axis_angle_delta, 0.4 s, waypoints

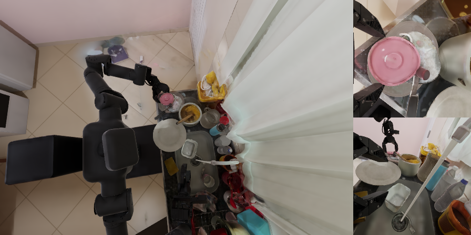R 347 -158 304, 25 77 -59, 23 -64 -74, 75. L 251 379 116, 29 -34 -90, -70 -71 5, 108. Camera 297 -35 1223, 3 21 -98, 99 -12 0

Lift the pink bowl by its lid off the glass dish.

right position: 0.0 0.0 0.0; gripper: 7.5
left position: 0.4 -0.5 0.1; rotation: -0.65 -0.44 -0.62 0.3
